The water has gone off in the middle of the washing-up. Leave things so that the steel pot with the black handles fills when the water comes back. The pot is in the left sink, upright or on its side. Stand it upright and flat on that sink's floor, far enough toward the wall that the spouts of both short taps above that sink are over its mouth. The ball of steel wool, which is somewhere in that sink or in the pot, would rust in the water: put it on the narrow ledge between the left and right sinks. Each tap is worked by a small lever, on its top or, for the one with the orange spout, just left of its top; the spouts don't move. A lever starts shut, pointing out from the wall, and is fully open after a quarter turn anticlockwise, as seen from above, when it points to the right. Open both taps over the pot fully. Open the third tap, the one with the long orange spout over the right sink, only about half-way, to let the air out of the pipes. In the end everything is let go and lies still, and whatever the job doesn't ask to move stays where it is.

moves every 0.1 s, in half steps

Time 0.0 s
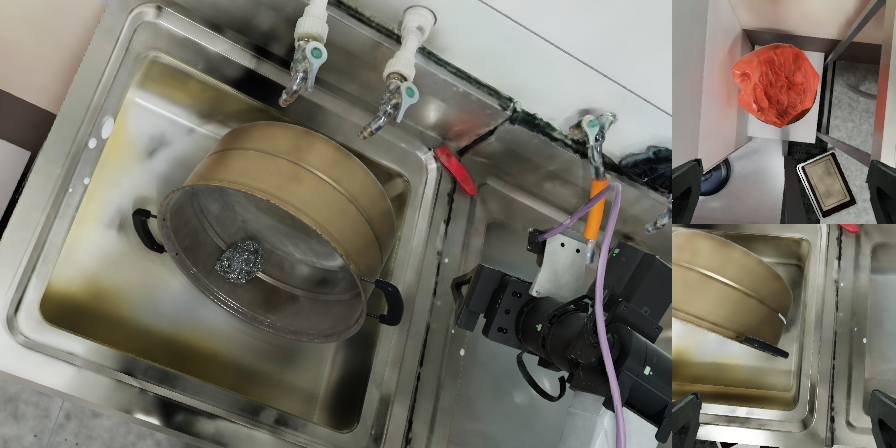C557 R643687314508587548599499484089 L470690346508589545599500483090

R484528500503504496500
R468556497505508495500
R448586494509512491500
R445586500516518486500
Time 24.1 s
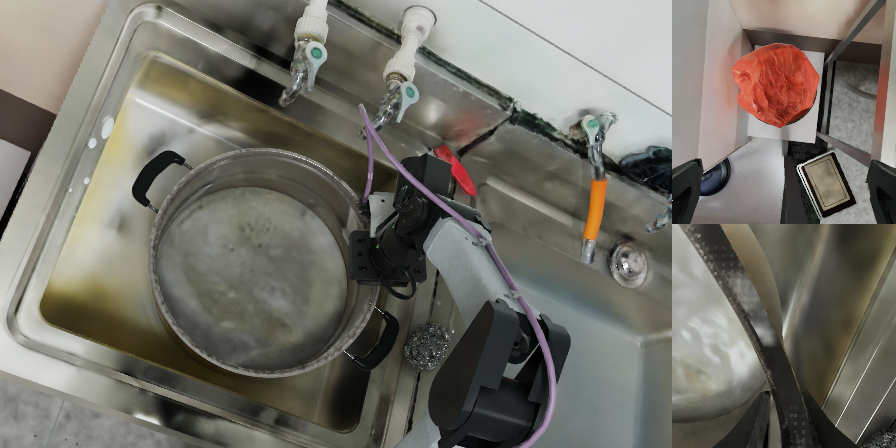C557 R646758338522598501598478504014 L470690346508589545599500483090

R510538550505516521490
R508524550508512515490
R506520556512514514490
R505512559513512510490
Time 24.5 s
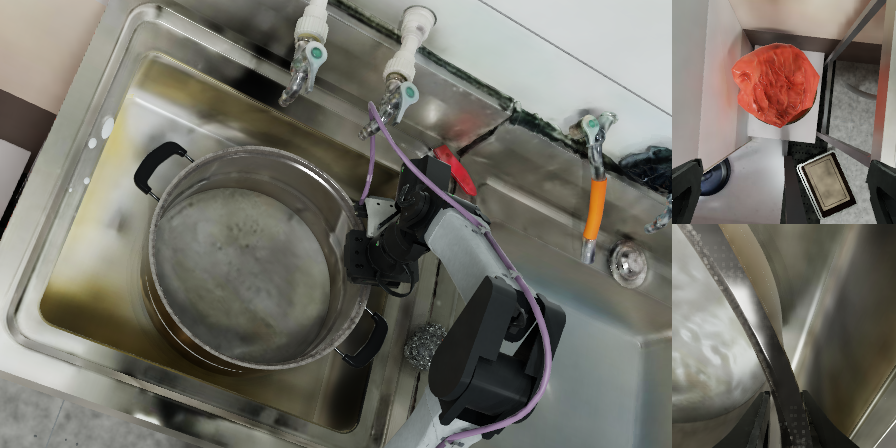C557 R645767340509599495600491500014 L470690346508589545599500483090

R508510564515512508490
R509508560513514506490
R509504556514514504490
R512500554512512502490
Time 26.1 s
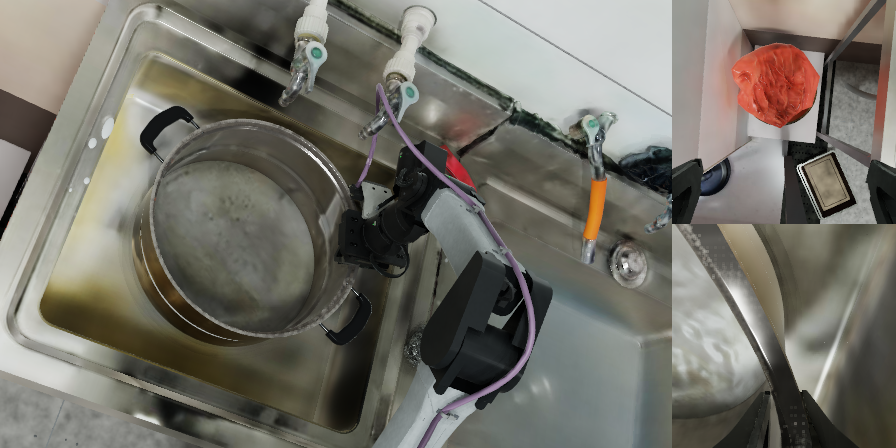C557 R644773348498600495600501493014 L470690346508589545599500483090

R509496520509504497490
R508496515507502497490
R506496515507500497490
R506496513507498497490
R506496513507498497490
R504496513507498497490
R504496513507498497490
R504496513507498497490
R504496513506498499490
R504496513506498499490
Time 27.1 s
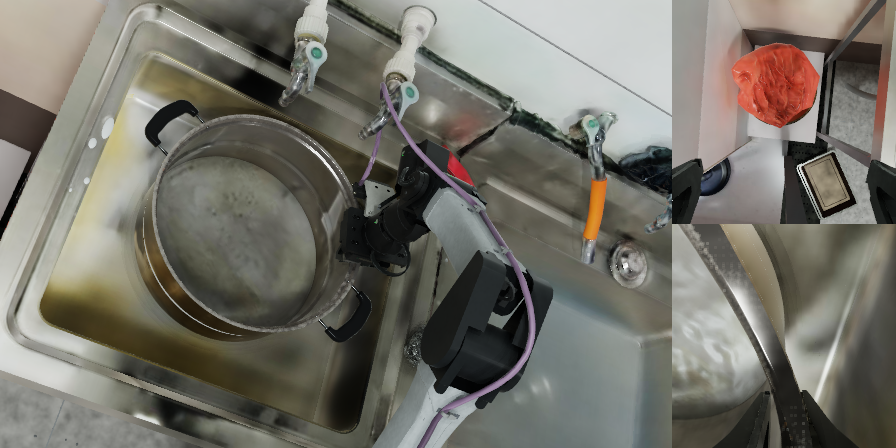C557 R644773349498600496600502491014 L470690346508589545599500483090

R502496512504498499532
R502498510504500499532
R500498500500500500525
R491504464485498504500
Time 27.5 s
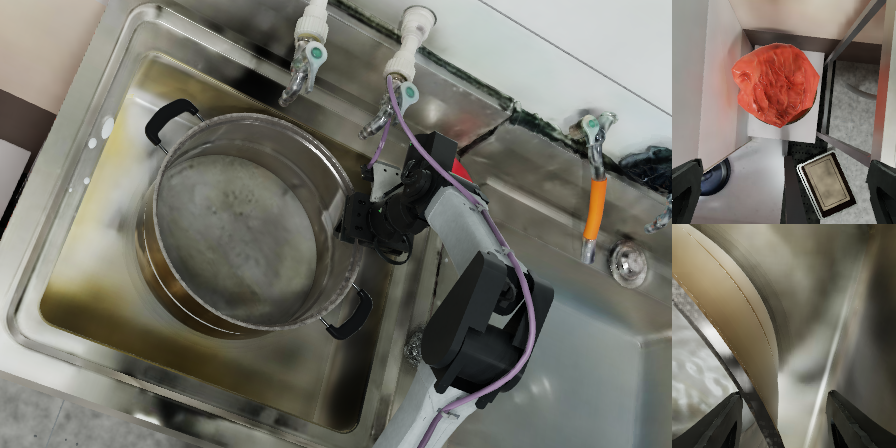C557 R647772357501600508600500491044 L470690346508589545599500483090

R486506449479498505500
R486506449479498505500
R485472451479498505500
R486438457483498503500
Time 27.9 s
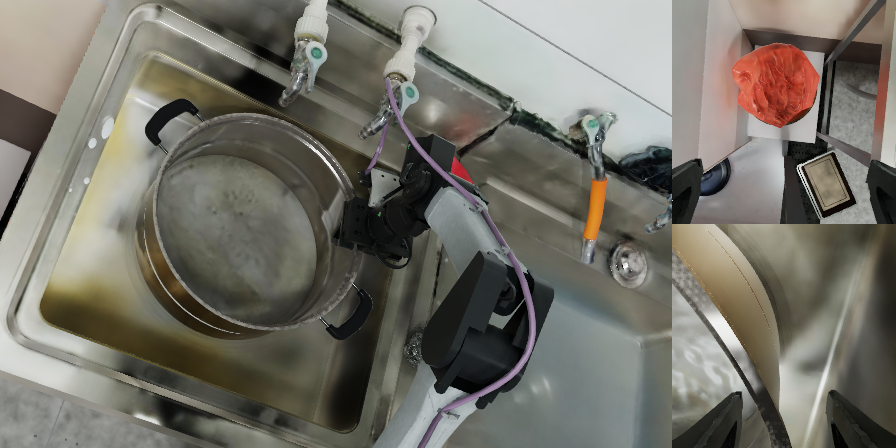C557 R646772354500600504600500490044 L470690346508589545599500483090

R477410464494500501500
R469392475506500499500
R458400473514502498500
R443424463516502499500
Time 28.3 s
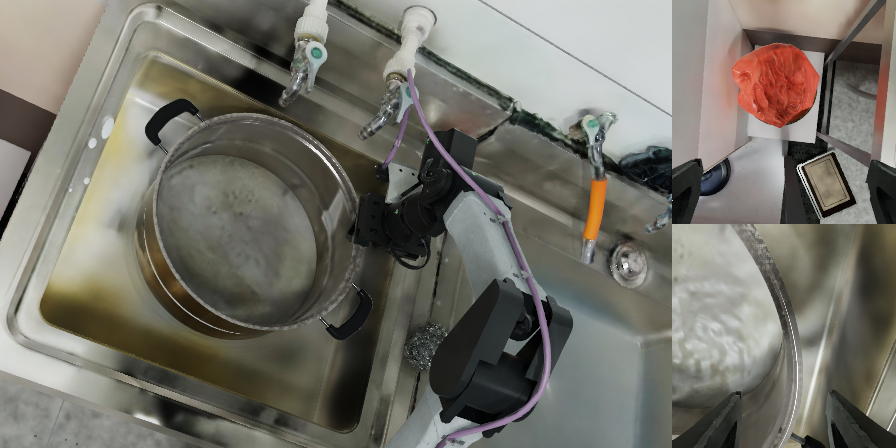C557 R643756350501600508599500490044 L470690346508589545599500483090

R439446462514504498500
R443454473518504499500
R447442490525506498500
R444432497529508498500
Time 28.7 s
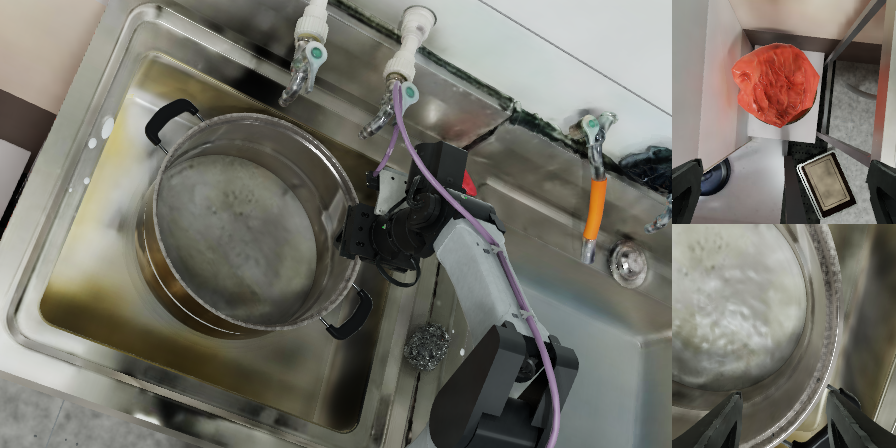C557 R634748345502598517599499489044 L470690346508589545599500483090

R444428506529508498500
R446430508528508500500
R451440513524508500460
R455448515520508501460
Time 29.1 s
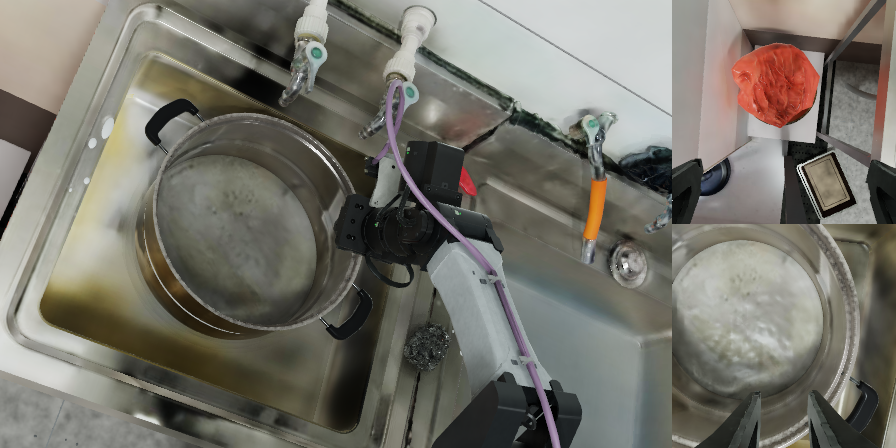C557 R625736346503595532599501487013 L470690346508589545599500483090

R452450523518508501475
R449448529520508501500
R441434541524510502500
R435420553528510502500
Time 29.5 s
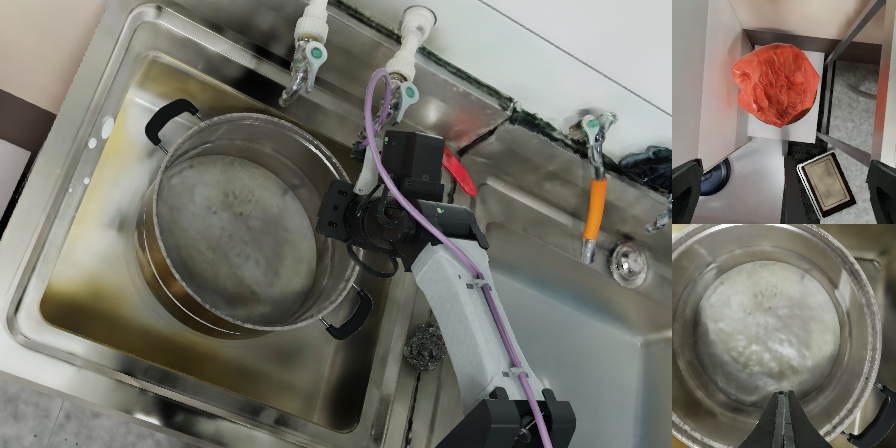C557 R616731350504592539599502486000 L470690346508589545599500483090

R435420557530510503500
R439428553526512504500
R437440553524512504500
R432442560524512504500
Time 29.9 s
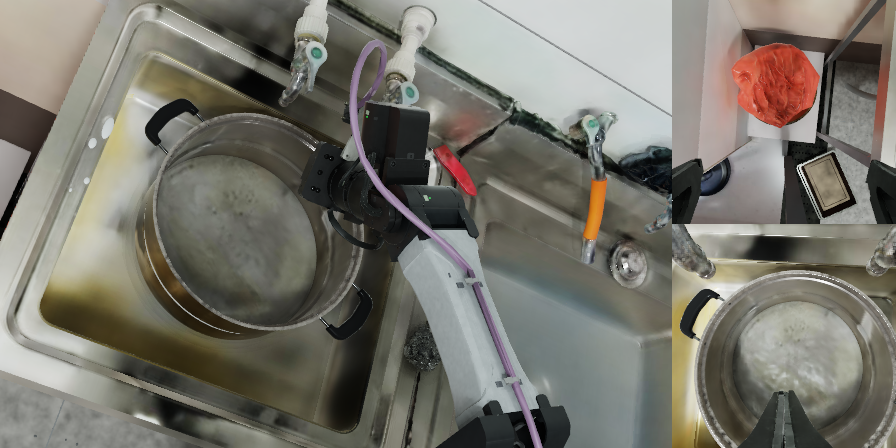C557 R606718358503585552598506484000 L470690346508589545599500483090

R416448572522512503500
R405452580522512503500
R414462574520514503500
R430470558516514502500
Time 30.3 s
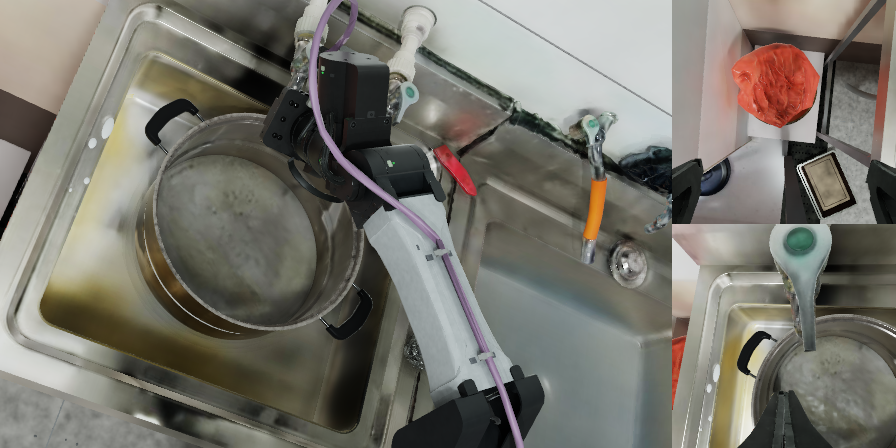C557 R592710368502579562598511483000 L470690346508589545599500483090

R466488535508512499500
R489500521502510498500
R501510508498508498500
R501514506498506498500
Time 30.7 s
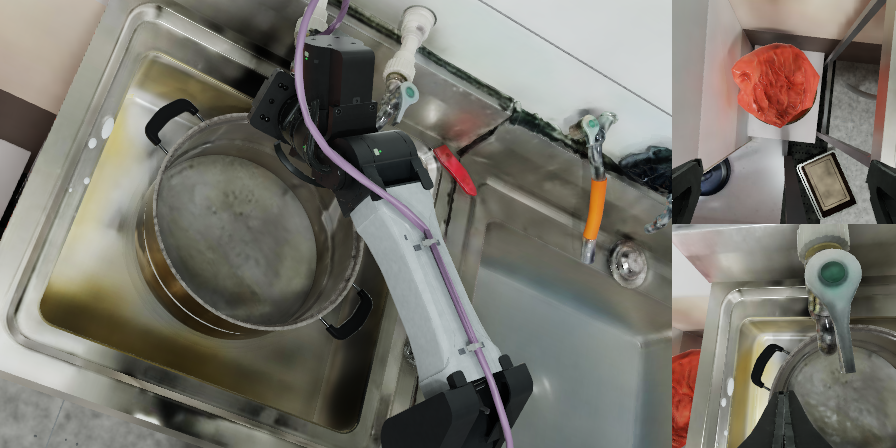C557 R587707372504576565597512479000 L470690346508589545599500483090

R499512508
R499512508
R497510506
R497506504
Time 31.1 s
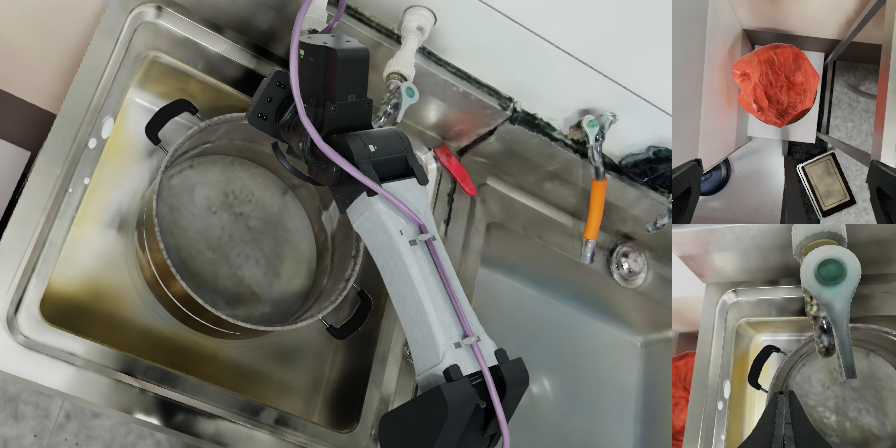C557 R588709373506576564597511478000 L470690346508589545599500483090

R496500501
R496498501
hold
hold
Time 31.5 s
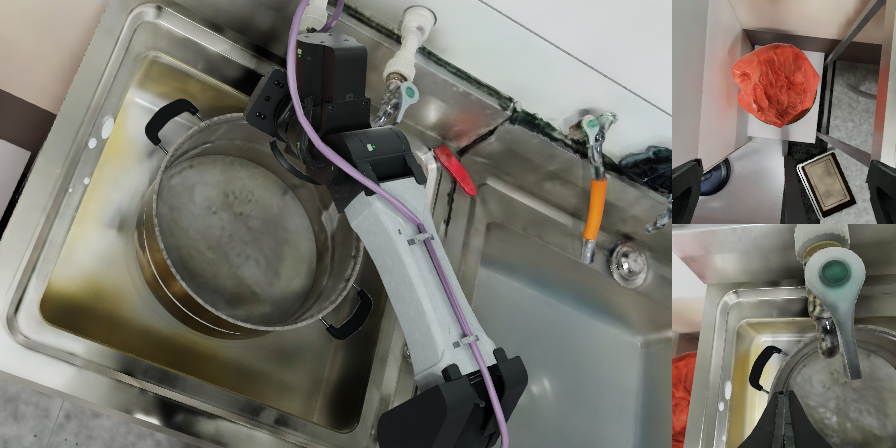C557 R587708373506576565597511478000 L470690346508589545599500483090

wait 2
R506504523
R511506546
R522506544
R534510526
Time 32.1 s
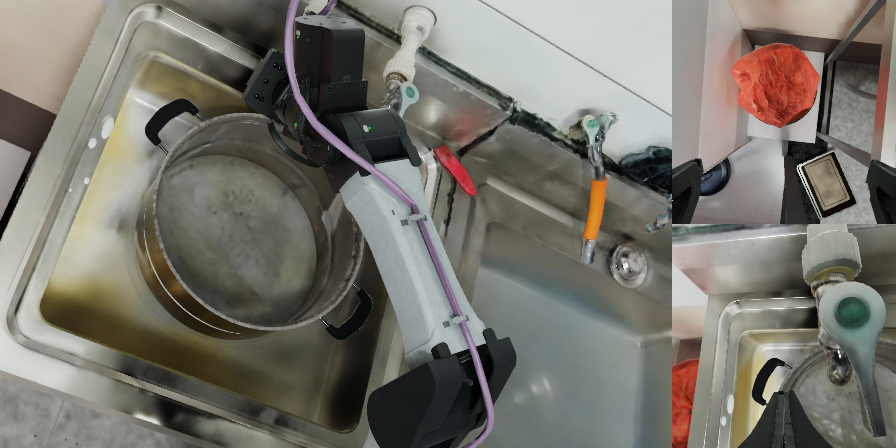C557 R587709378506575565597512477000 L470690346508589545599500483090

R549504497
R552498488
R556498489500494500500
R562482493502494500500
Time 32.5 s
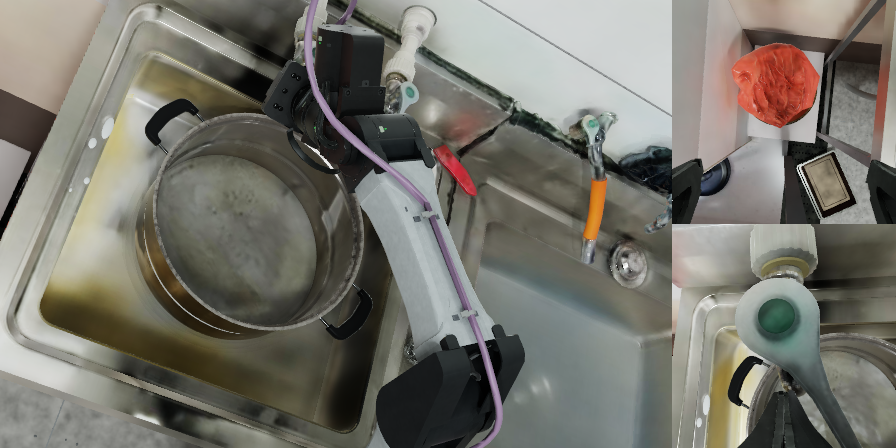C557 R596714378508579561596509475000 L470690346508589545599500483090

R559468511508494503500
R555464523510494504500
R541464533510492504500
R532464541510492504500
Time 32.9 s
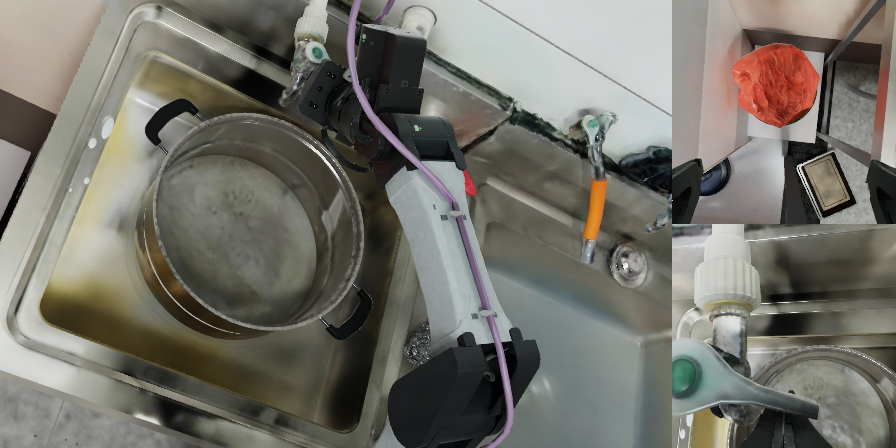C557 R605712381508578562596510475000 L470690346508589545599500483090

R515476533506492501500
R505496517502492500500
R507500491502494500500
R511496469
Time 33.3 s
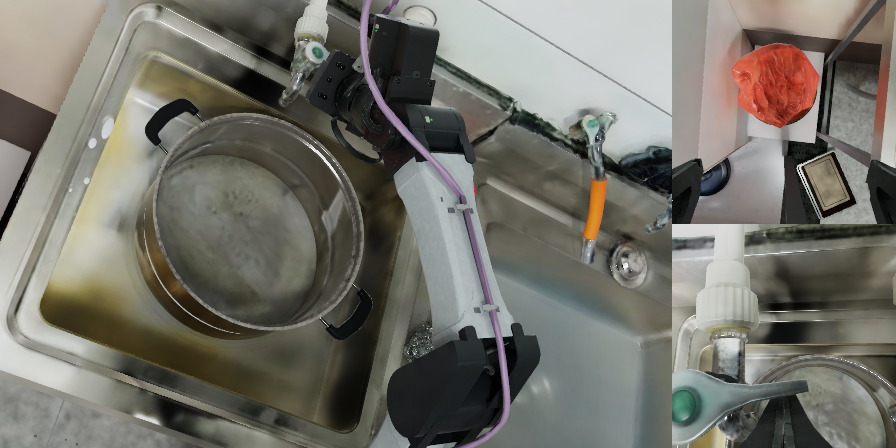C557 R607711383507578562597510476000 L470690346508589545599500483090

R532496466500498498500
R551476470503498496500
R571458483505500495500
R582464478501500494500
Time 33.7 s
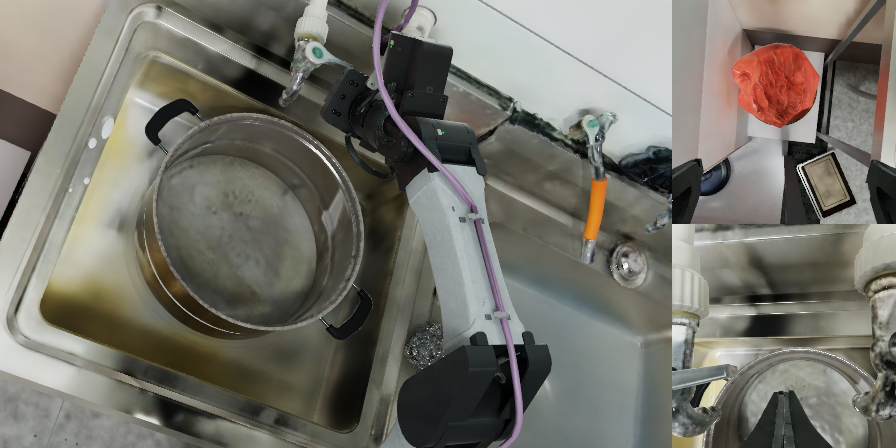C557 R615713380511579560596507474000 L470690346508589545599500483090

R574474467
R560478455500494498500
R552478453502492500500
R553472462504492501500
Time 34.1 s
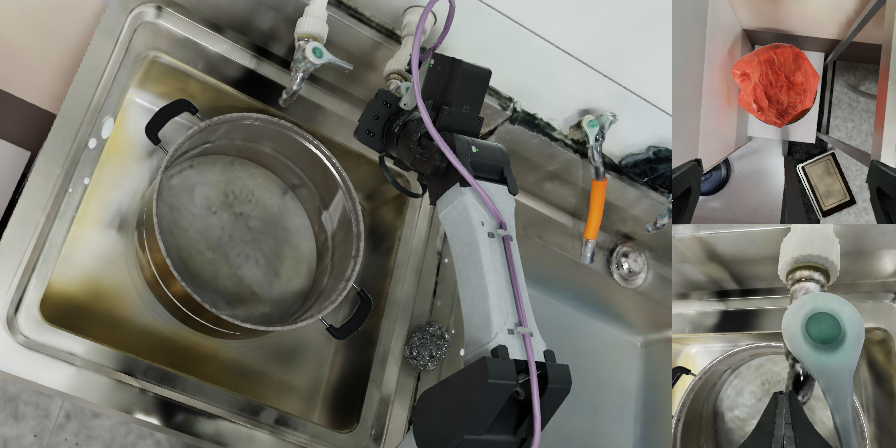C557 R626713375512581557596505473000 L470690346508589545599500483090

R559472487506492501500
R563478500506492501500
R554478515506492501500
R546478527508492501500
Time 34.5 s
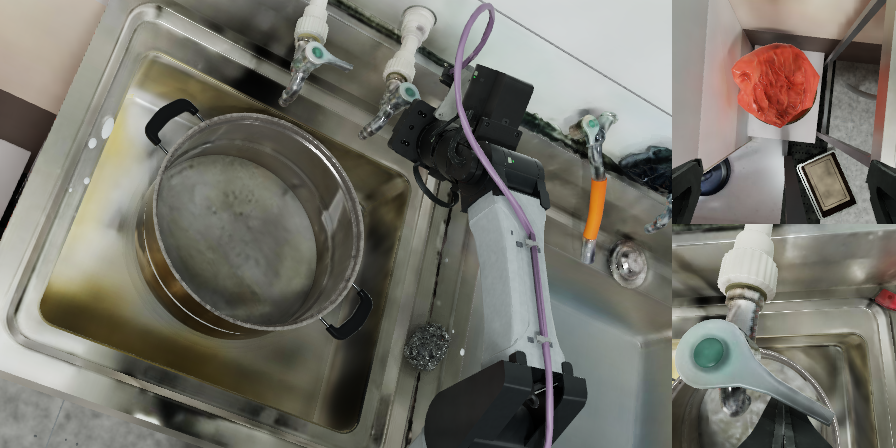C557 R635712374513581558596505472000 L470690346508589545599500483090

R524484526506492501500
R510498514502492500500
R514492488502492500500
R526482466504494501500
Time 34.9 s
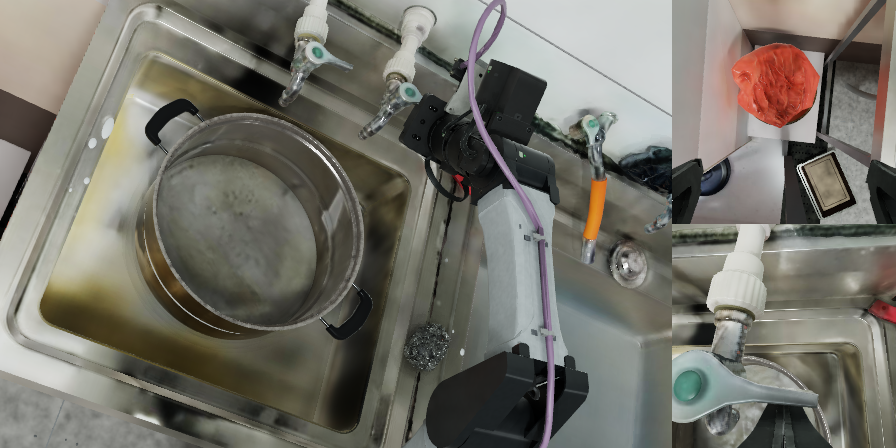C557 R639711376512580558596505473000 L470690346508589545599500483090

R544482462508498499500
R556476462512500498500
R578466492521504493500
R599468515528506490500
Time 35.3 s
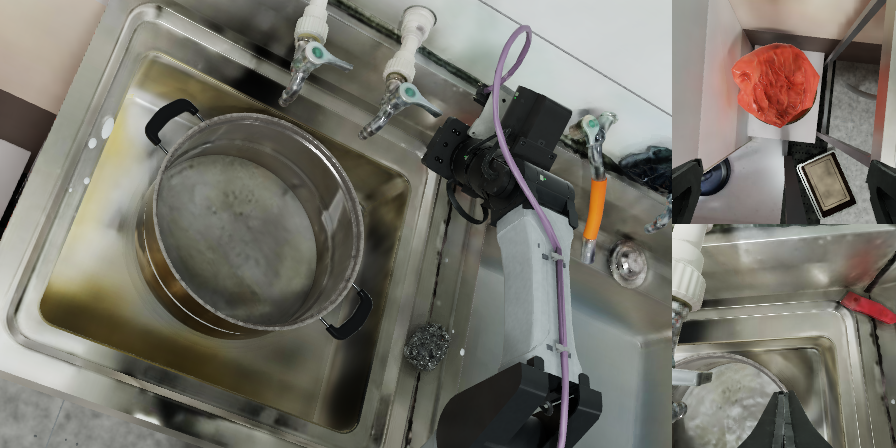C557 R648712371515580558595504470000 L470690346508589545599500483090

R615476530530510487500
R624488537531512485500
R602500536524508488500
R580510533518504489500
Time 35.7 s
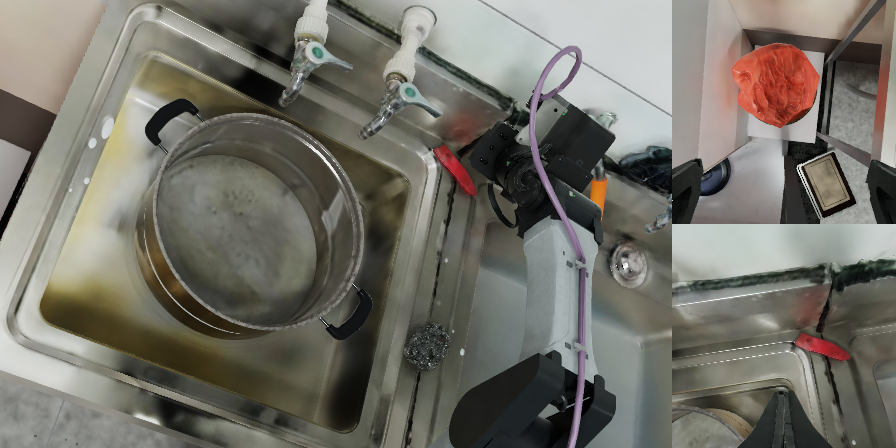C557 R669710375527570566592502460000 L470690346508589545599500483090

R576508532518504489500
R584498533520506489500
R594494533522508487500
R598490533522508487500
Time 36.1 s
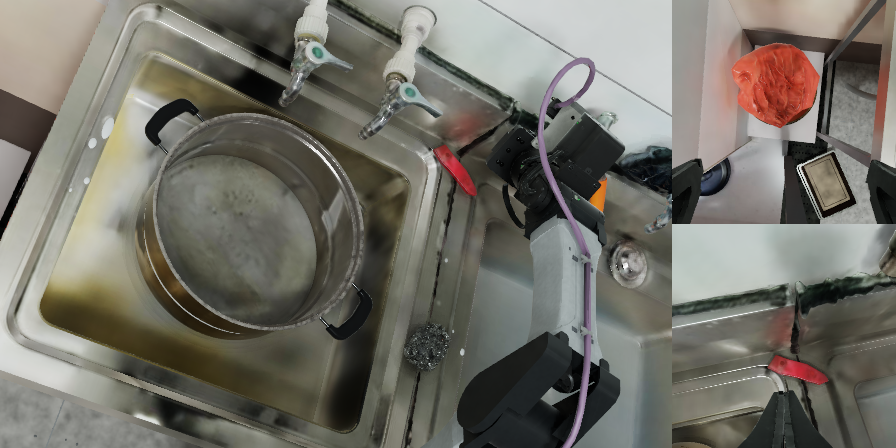C557 R682714378533566568589501455000 L470690346508589545599500483090

R594484535525508486500
R591480536525506486500
R582480533523504485500
R572480529520504487500
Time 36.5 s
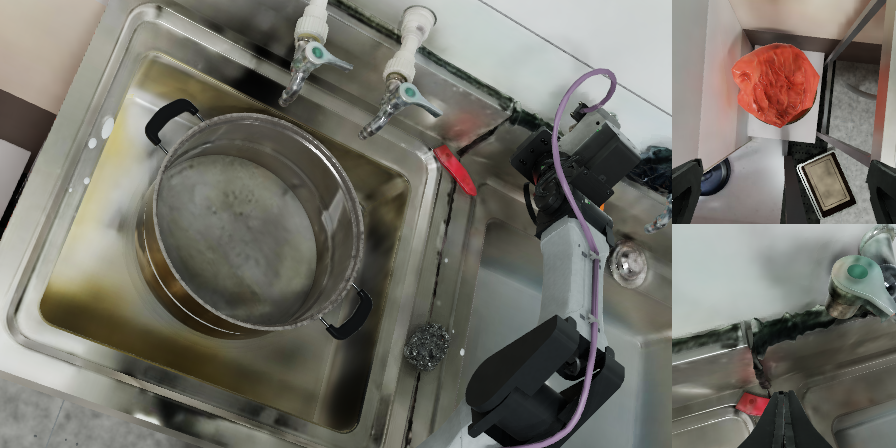C557 R695716382541559570586500450000 L470690346508589545599500483090

R551482524516500490500
R535480522511498492500
R526482518509496493500
R524484516507496495500
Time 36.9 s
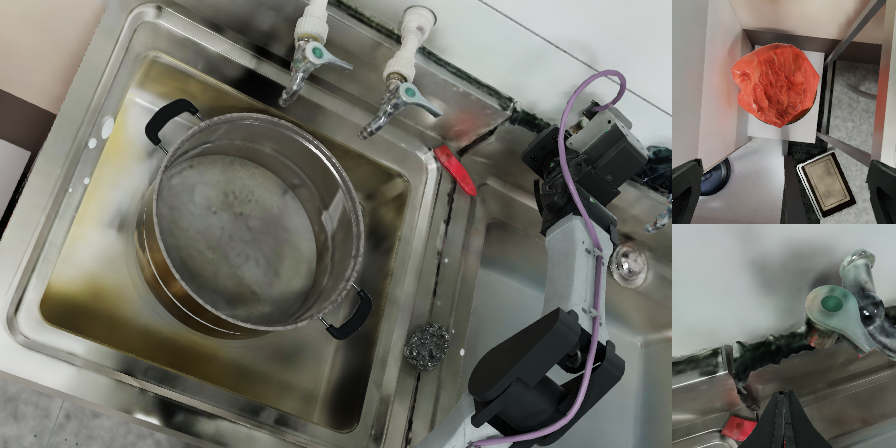C557 R700715385543555571585500448000 L470690346508589545599500483090

R519488509507496497500
R513492506505496497500
R508494503504494499500
R505494505504494499500
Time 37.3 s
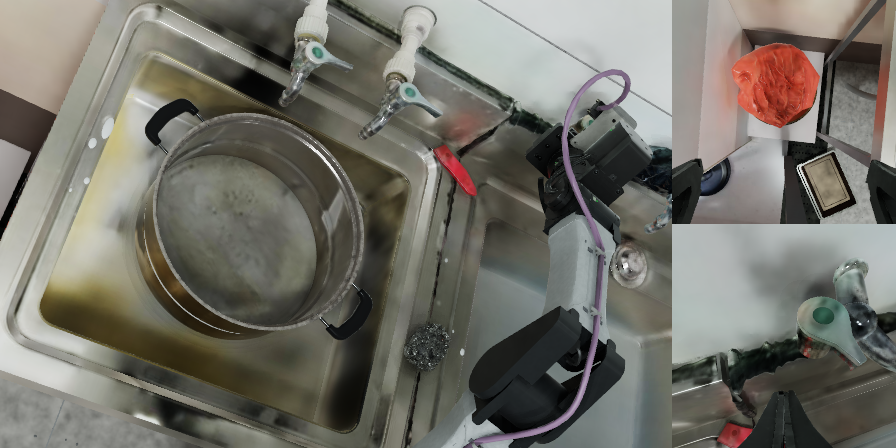C557 R702715386544554572585500448000 L470690346508589545599500483090

R505494505504494499500
R505494505504496499500
R506492503
R504492503
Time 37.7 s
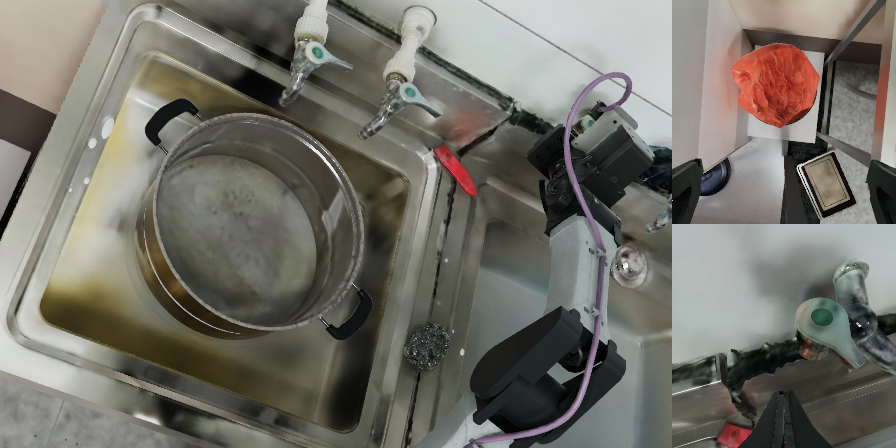C557 R703715386543554573586500449000 L470690346508589545599500483090

R501492504
R500496502
hold
hold
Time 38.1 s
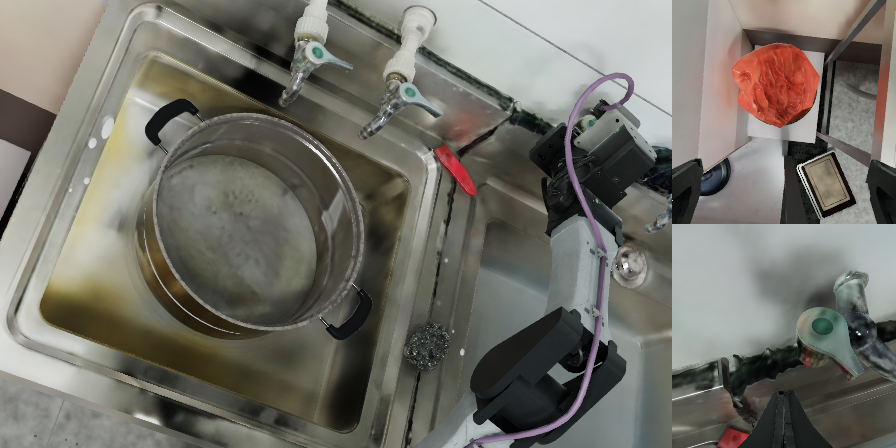C557 R703714386543552574586501450000 L470690346508589545599500483090

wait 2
R510502498
R521504497
R529504496
R533506495
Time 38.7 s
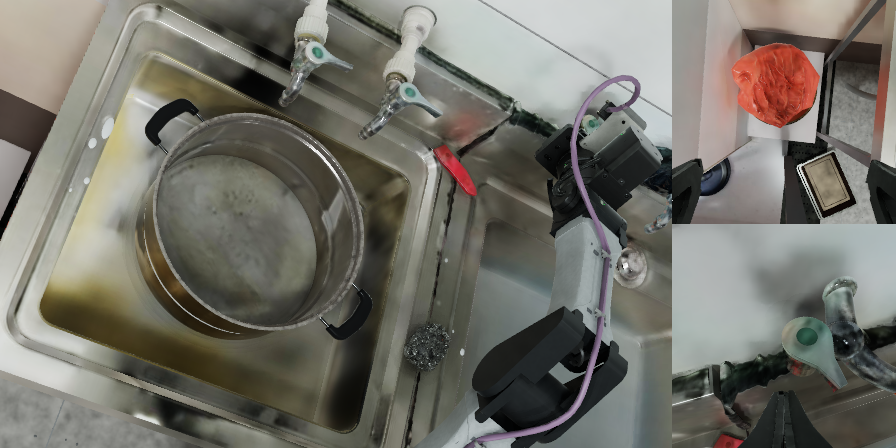C557 R705713386543551574586501449000 L470690346508589545599500483090

R525508496
R517508497
R510510498
R511510496496498501500
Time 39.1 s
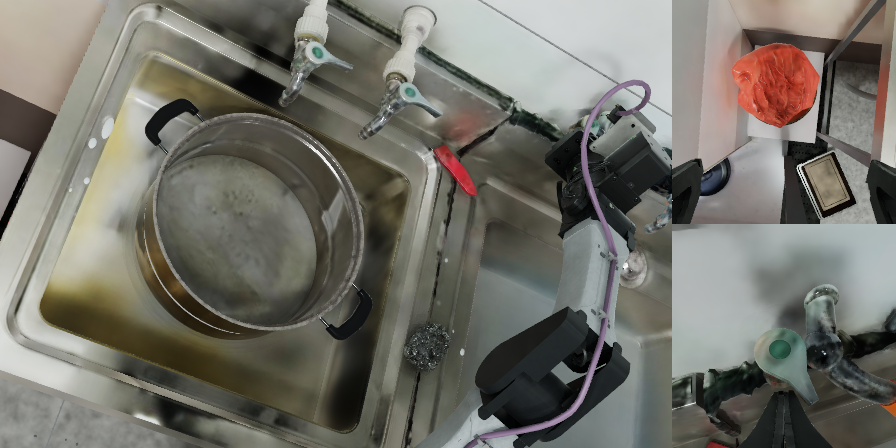C557 R710713386544551574586501449000 L470690346508589545599500483090

R513510494
R517508493
R519506493
R521504495
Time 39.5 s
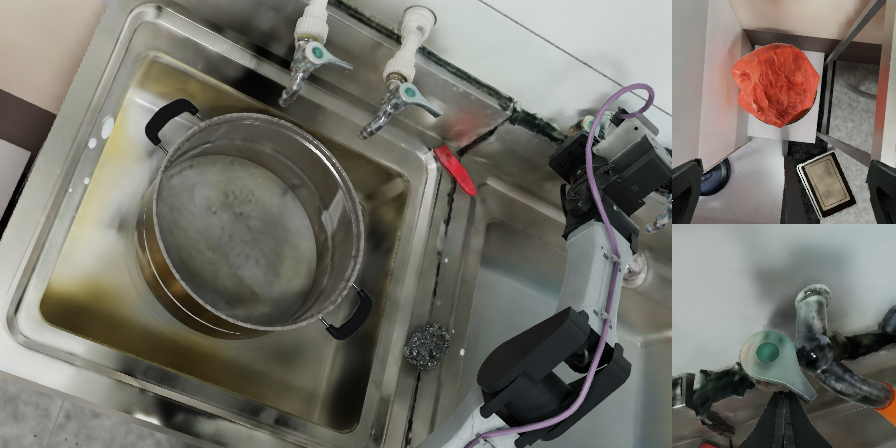C557 R712714386543551574586500450000 L470690346508589545599500483090

R519504497
R519504497
R511506496
R507506495
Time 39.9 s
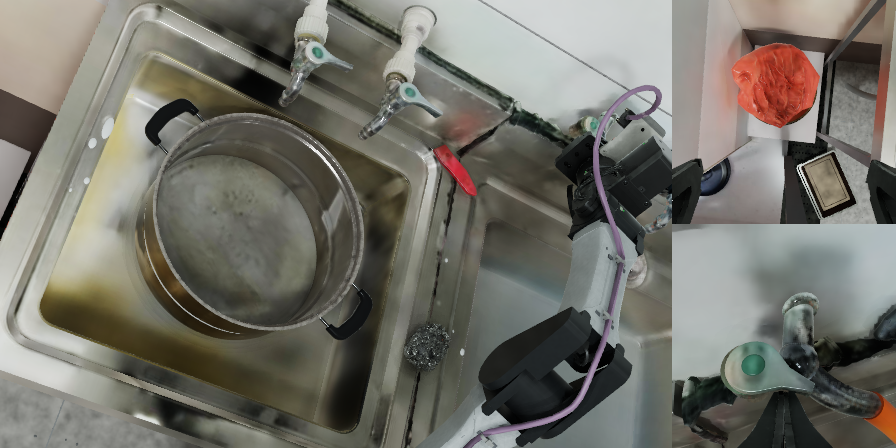C557 R714713386543551574586500449000 L470690346508589545599500483090

R496508489
R488506486
R485508481
R486500484
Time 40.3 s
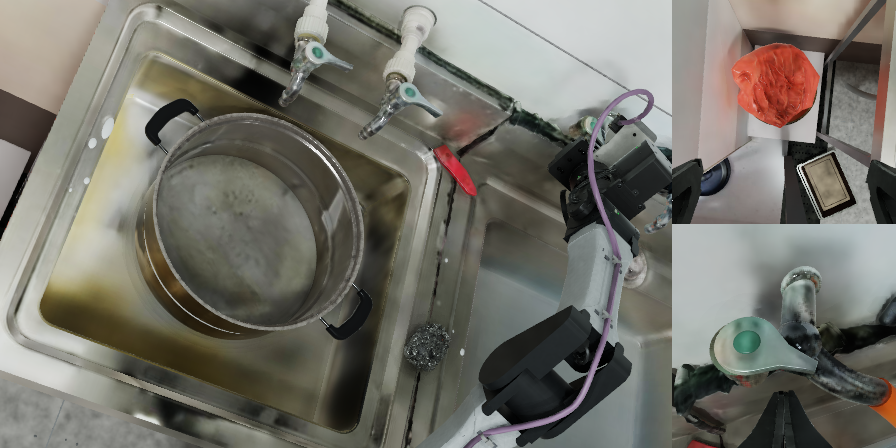C557 R714717385543553573586500449000 L470690346508589545599500483090

R484478485
R484458485505500497500
R480456483
R480452483505500497500
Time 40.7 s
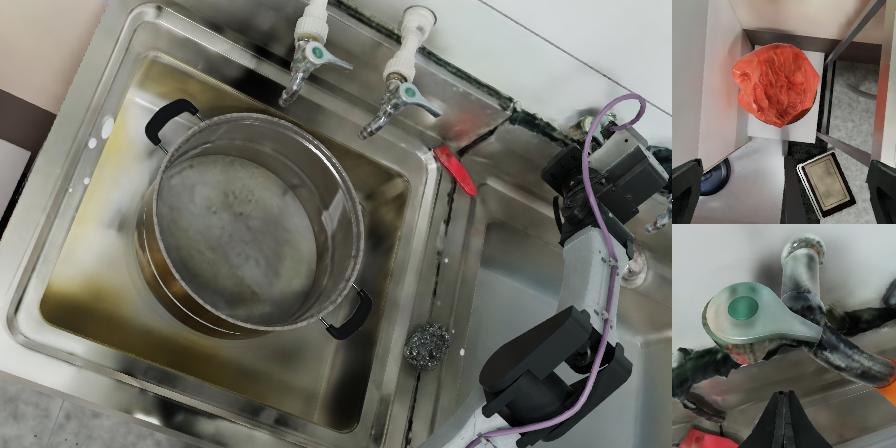C557 R713721383542556572586501449000 L470690346508589545599500483090

R484450487507500495500
R487454490507500495500
R491458493507500495500
R491460493505500497500
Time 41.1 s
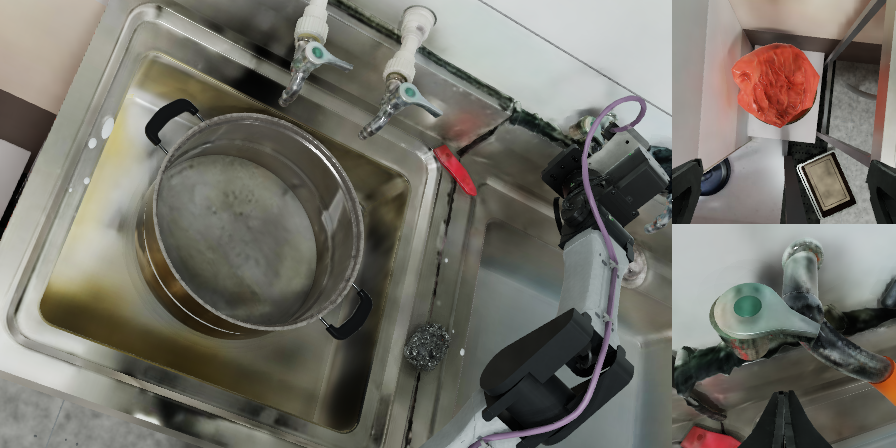C557 R712720382542555572586501449000 L470690346508589545599500483090

R491458493505500497500
R491458493505500497500
R493464493
R495476495
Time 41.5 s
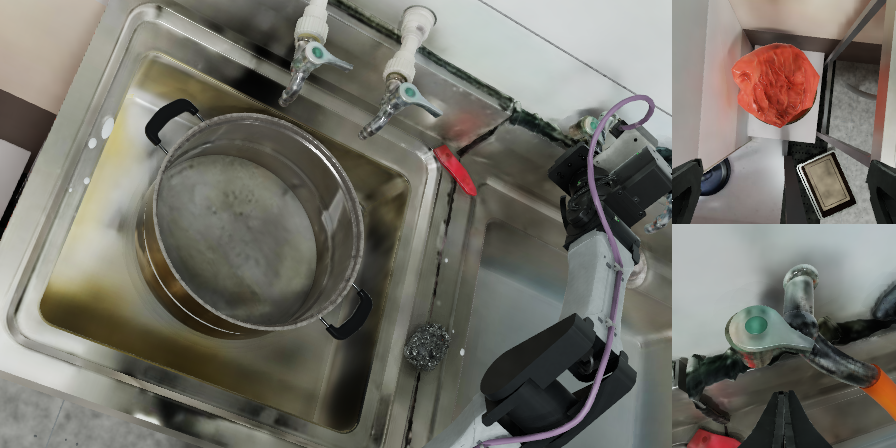C557 R712714381543552574586500449000 L470690346508589545599500483090

R496496497
R498512498
R498516498
R498512500
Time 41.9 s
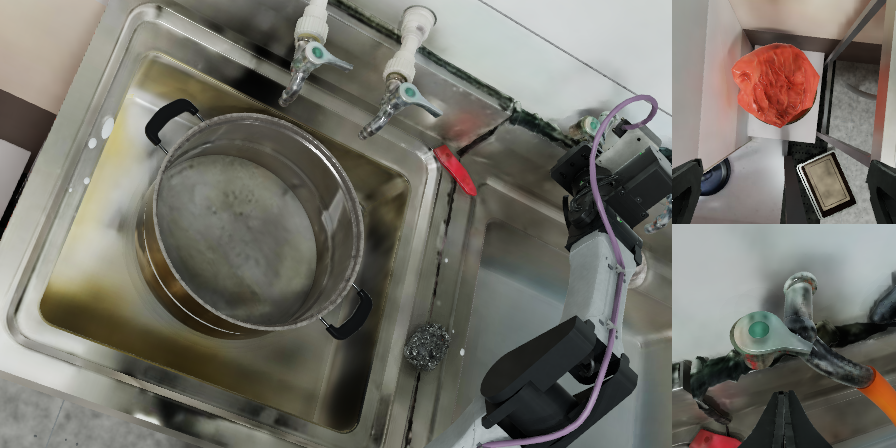C557 R711713381543552574586500449000 L470690346508589545599500483090

R500510500
R500508500
R500508500
R500508502
R500506502
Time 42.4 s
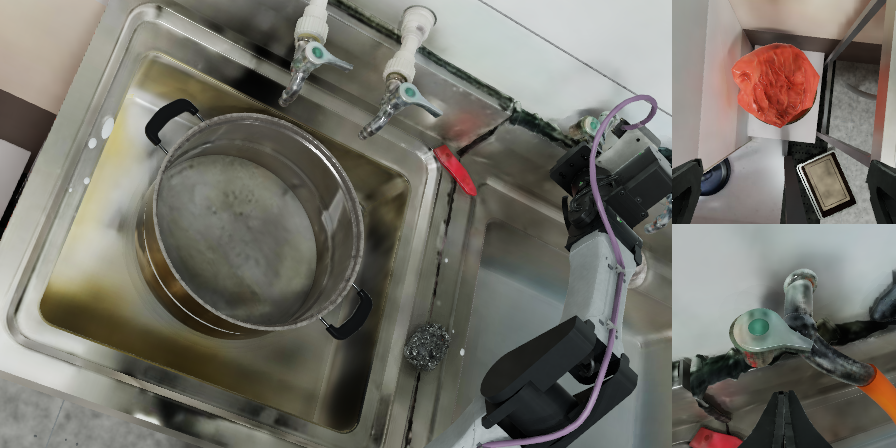C557 R711714381543553573586500450000 L470690346508589545599500483090

R500506502
R500504502
R500504502
R500504502
R500504502
R500504502
R502504502
R502504500
R486498484
R471492465
R452480444498498500540
R441440436501494496540
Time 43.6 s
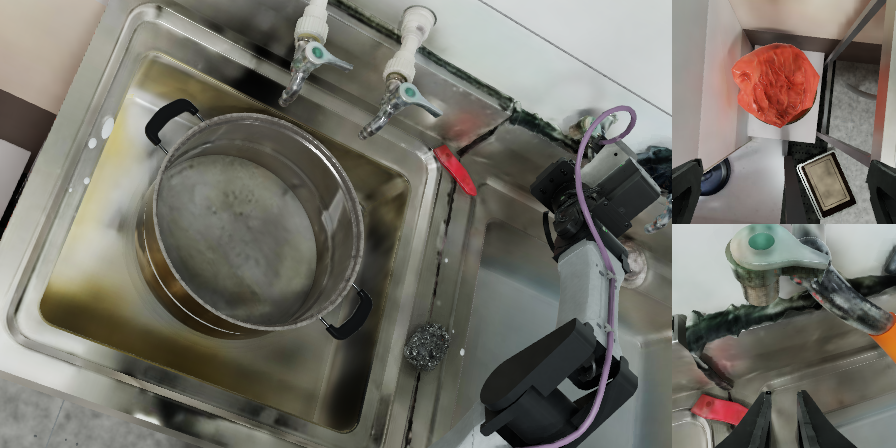C557 R706721375540560570587501450026 L470690346508589545599500483090

R434402431504490490540
R425396426500486490540
R416416418493482493540
R412440417488480496525
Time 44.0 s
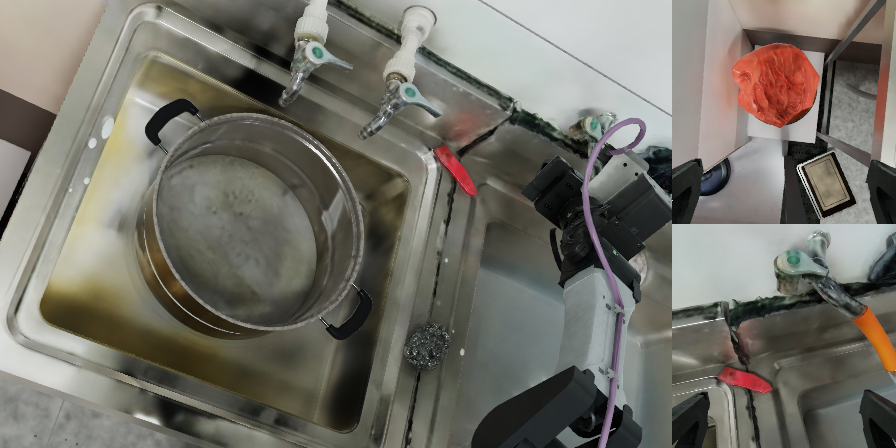C557 R697708365539558572588498453081 L470690346508589545599500483090

R422464429486480500508
R435476439486484502500
R457488461490488502500
R471498475494492501500
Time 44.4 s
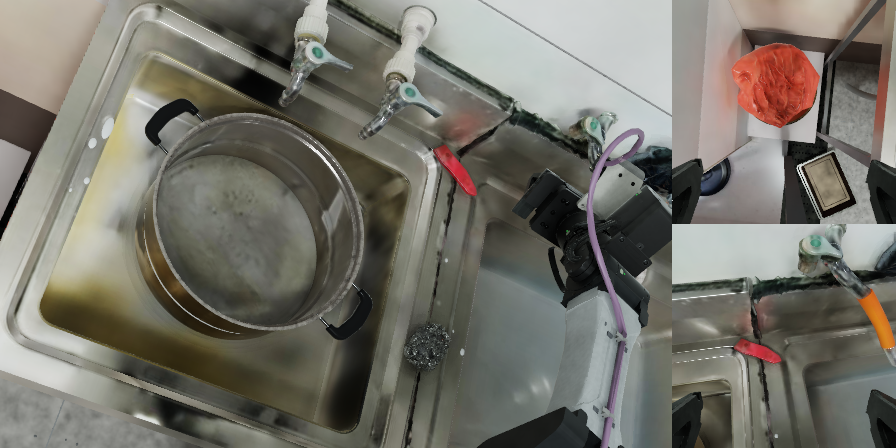C557 R688702357535562571591495460088 L470690346508589545599500483090

R482500485496494501500
R485496490
R487488492
R489486494
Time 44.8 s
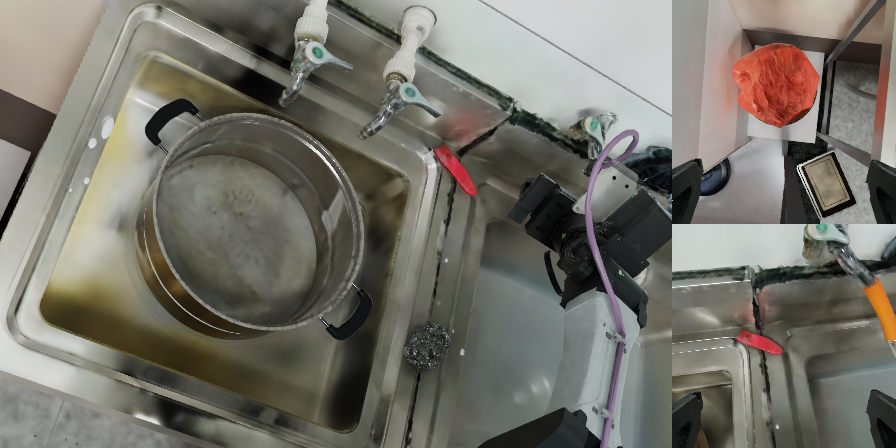C557 R686704355533564569592495461088 L470690346508589545599500483090

R491484495
R493486495
R496494497
hold
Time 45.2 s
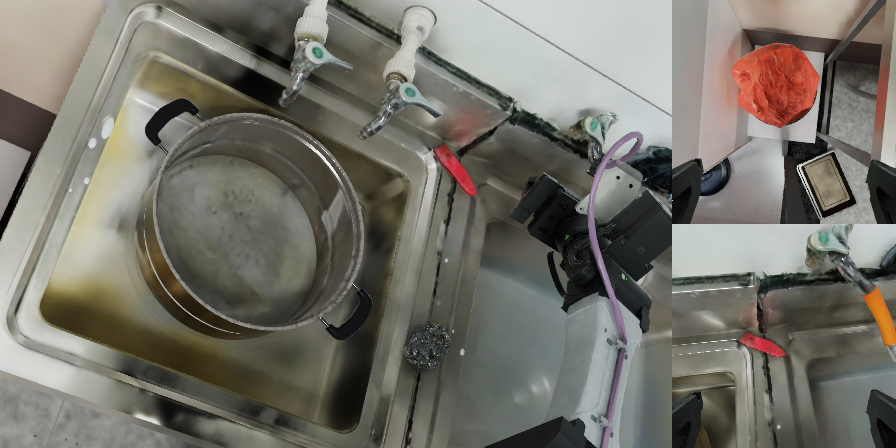C557 R685702355533563571592494462088 L470690346508589545599500483090

R500508500
R500506500
R502504500
hold
